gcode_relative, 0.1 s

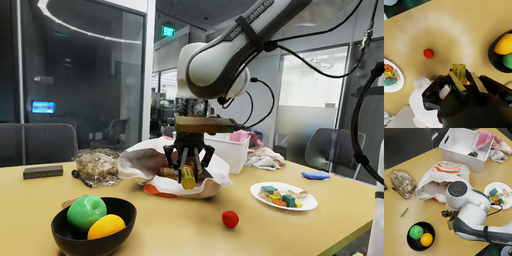R 439 62 126, 1 -2 -100, 58 81 -1, 42. Camera 101 481 338, 62 -77 -13, -77 -63 7

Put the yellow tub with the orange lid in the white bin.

G91 G1 X0.0 Y0.0 Z0.0 A0.2 B0.0 C0.0 S2.3
